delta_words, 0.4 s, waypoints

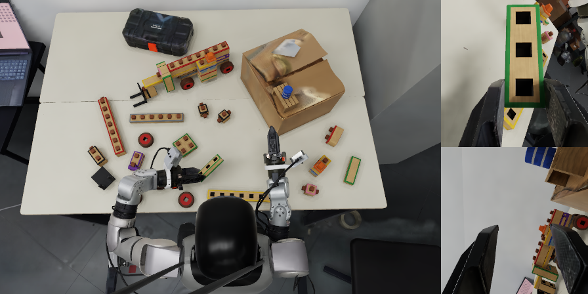R 140 837 331, -8 -26 96, 23 93 27, 45. L -73 933 227, 93 33 18, 36 -67 -65, 31. Camera 1034, -1 95 32, 100 1 0

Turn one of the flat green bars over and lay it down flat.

R left 2 up 1 tipaway 0 open 1 L right 9 down 24 away 7 tipaway 11 cw 2 tipleft 17 close 31
